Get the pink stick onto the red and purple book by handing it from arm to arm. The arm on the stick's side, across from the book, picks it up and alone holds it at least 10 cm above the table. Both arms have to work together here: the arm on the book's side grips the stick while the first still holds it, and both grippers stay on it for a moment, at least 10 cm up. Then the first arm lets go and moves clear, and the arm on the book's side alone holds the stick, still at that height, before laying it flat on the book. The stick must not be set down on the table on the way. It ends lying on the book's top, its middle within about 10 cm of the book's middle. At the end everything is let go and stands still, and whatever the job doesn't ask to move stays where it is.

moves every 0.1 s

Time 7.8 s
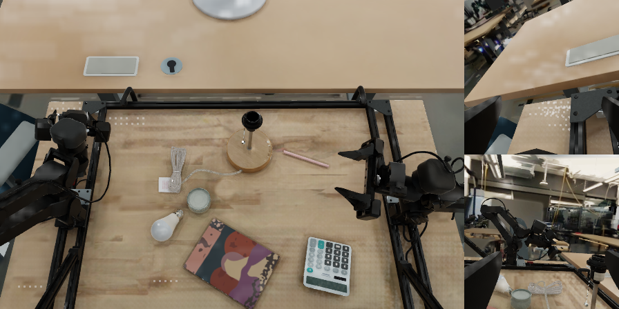C564 R558692334404474514517488598080 L384724393467526590588543520080

R501508506498501495492
R501515513496502491492
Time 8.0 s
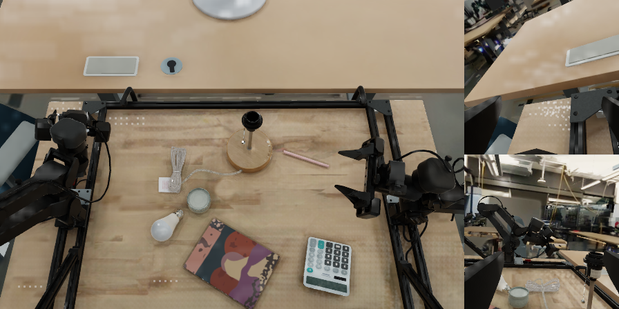C564 R558694336404478516519489598075 L384724393467526590588543520080

R502522519494503485488
R502524521493503481492
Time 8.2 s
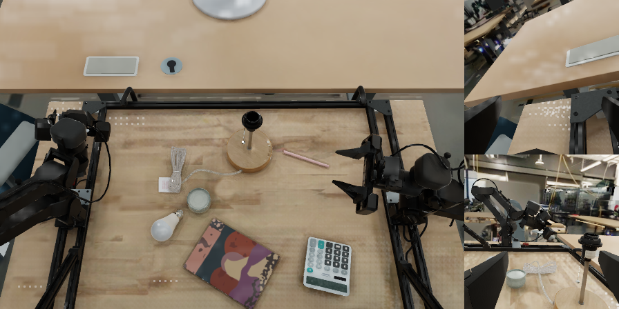C564 R558698340402490519520491598068 L384724393467526590588543520080

R503526524491505476488
R503528523489505473491
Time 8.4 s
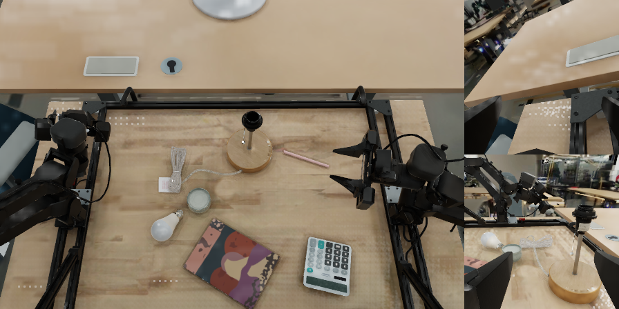C564 R558703343402504521521493598063 L384724393466526590588544520080

R503526524489506472488
R503526523489505472492
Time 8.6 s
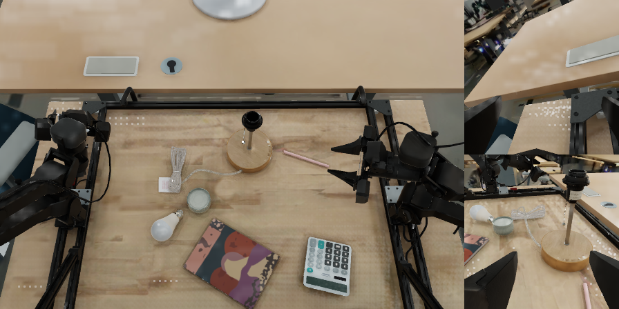C564 R559708348406525524524496597056 L384724393466526590588543520080

R503526523489505472489
R504527523489505472493
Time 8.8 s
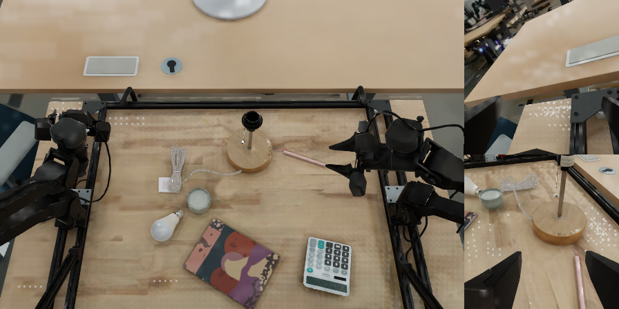C564 R560715354417550525528499596047 L384724393466526590588544520080

R504530523489505472500
R504532524489506472500
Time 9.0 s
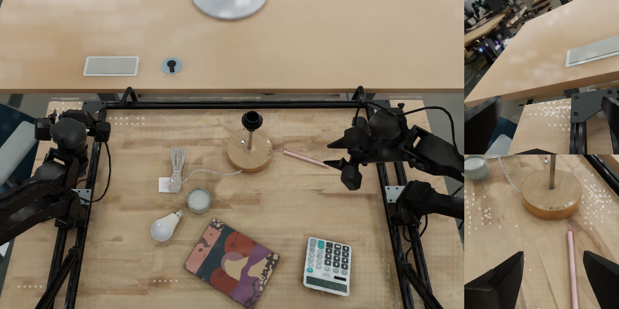C564 R560720357426563523530500595046 L384724393466526590588544520080

R504533524491505476500
R504533522492504479500
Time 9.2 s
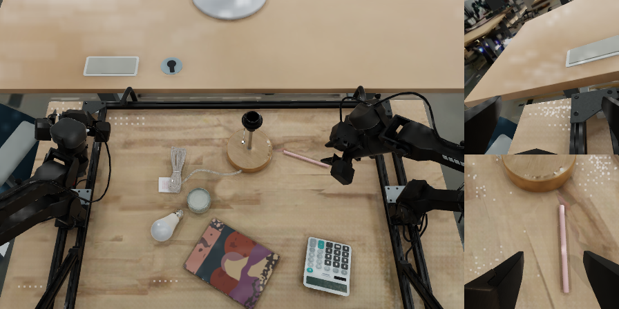C564 R562729363443580520535501594046 L384724393466526590588544520080

R503526518494502485500
R502521514496502489500
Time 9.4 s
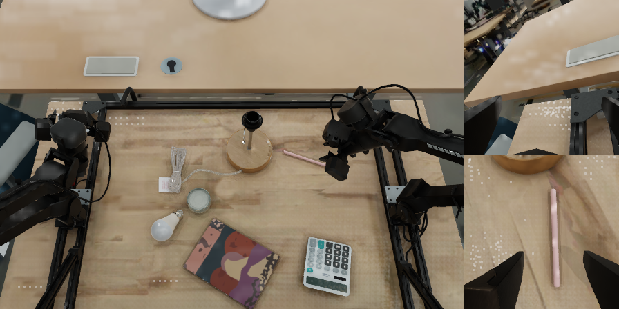C564 R562733365451585518536501593046 L384724393466526590588544520080

R501511507498501495500
R499503502
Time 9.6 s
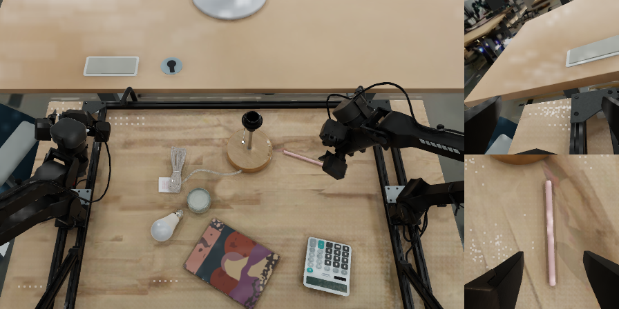C564 R563736367455588517537501593046 L384724393466526590588544520080

hold
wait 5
R501511502500499500494
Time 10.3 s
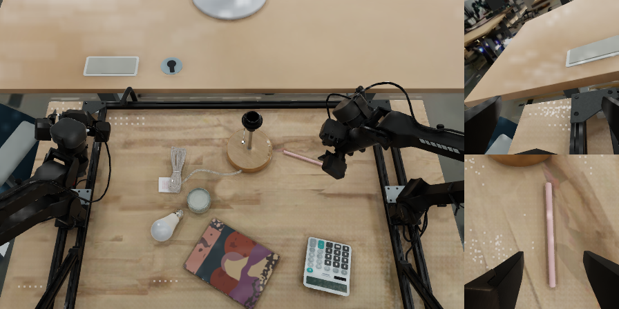C564 R562737367455588517537501593045 L384724393466526590588544520080

R503524502500498499494
R503533502500498499492
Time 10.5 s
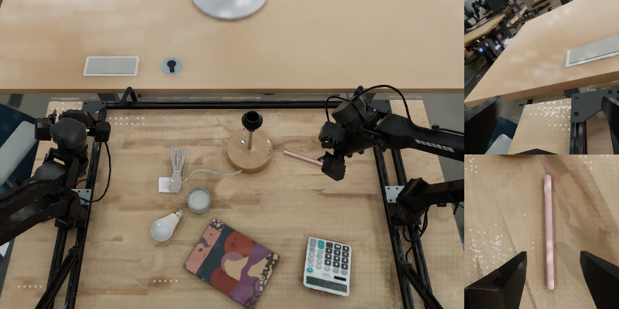C564 R563742368455588517535500594040 L384724393466526590588544520080

R502535501500498500495
R501531500500499500495
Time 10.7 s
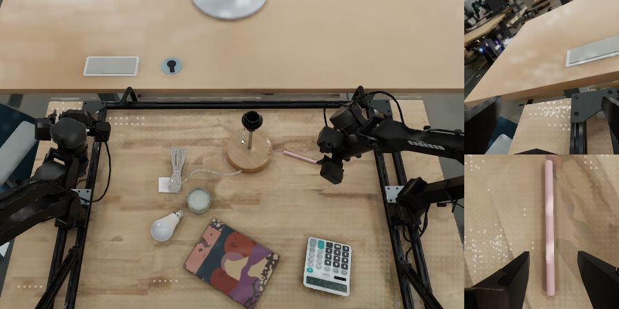C564 R563747368455588516535501594037 L384724393466526590588544520080

R500526500
R500519500
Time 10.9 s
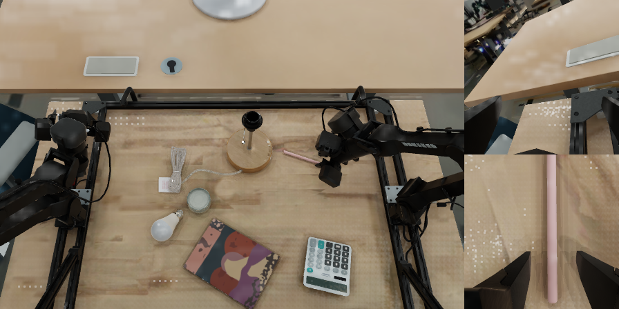C564 R563753368455588516534500594035 L384724393466526590588544520080

R501515499
R501507500
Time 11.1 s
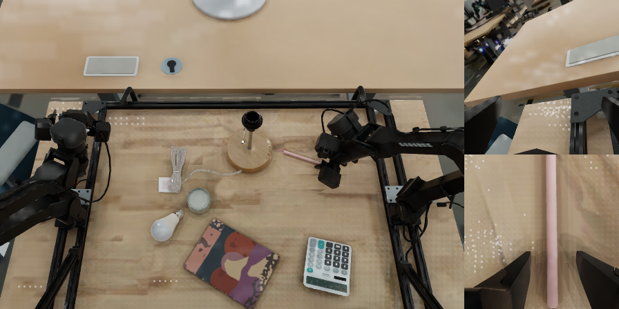C564 R563756368455588516534500594034 L384724393466526590588544520080

R500502500
hold
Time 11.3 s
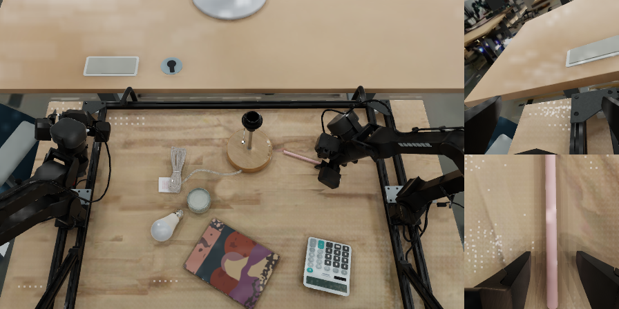C564 R563756368455588516534500594034 L384724393466526590588544520080

hold
hold
hold
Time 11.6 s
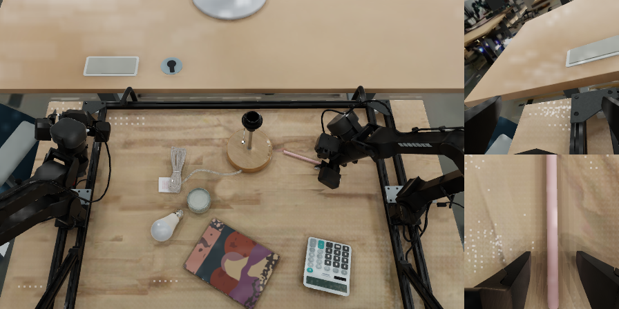C564 R563756368455588516534500594034 L384724393466526590588544520080

R501501500500500500465 L508499496499502500494
R500501500500500500465 L516497491497504501494
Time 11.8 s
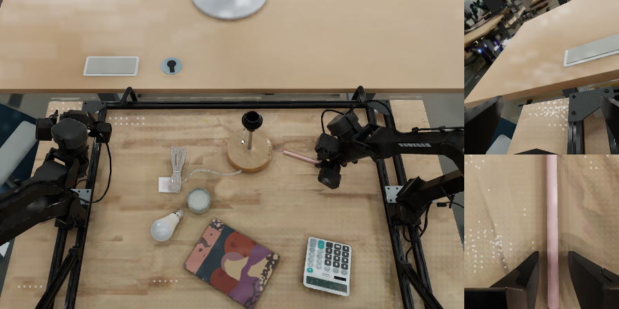C564 R563756368455588516534500594022 L385724393467527591588544519078

R500500500500500500478 L528493484495508501491
R500500500500500500494 L536490478493511501494
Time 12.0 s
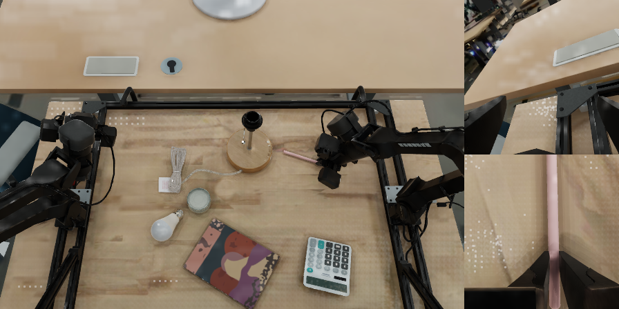C564 R563756368455588516534500594007 L392723389474531591588546510071

R500500500500500500494 L546487472490516501491
R500500500500500500494 L552485468488519502494
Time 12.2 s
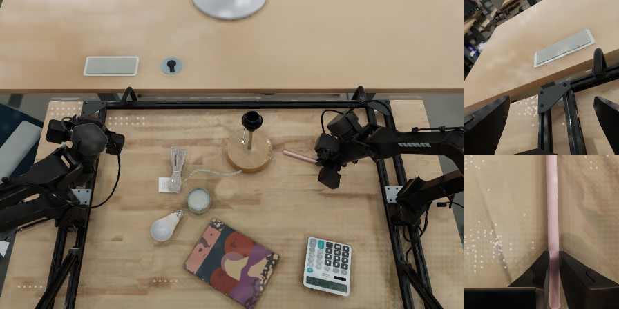C564 R563756368455588516534500594007 L402719383484537592588547496066

R500489499 L557484465486523502491
R500477499 L558485464485525502494
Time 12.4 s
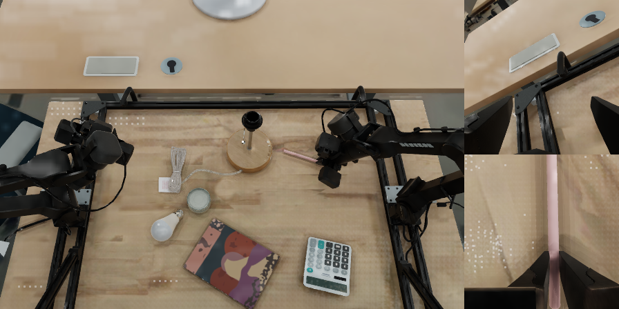C564 R563755368455588516534500594007 L410717378494543590587547483062

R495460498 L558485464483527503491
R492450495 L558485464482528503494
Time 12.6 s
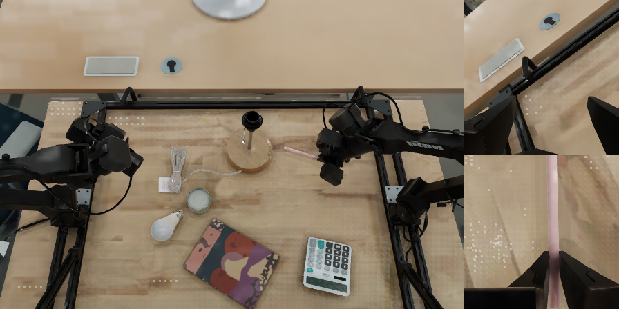C564 R563748367455588516533500594007 L422714371510554584580546462057

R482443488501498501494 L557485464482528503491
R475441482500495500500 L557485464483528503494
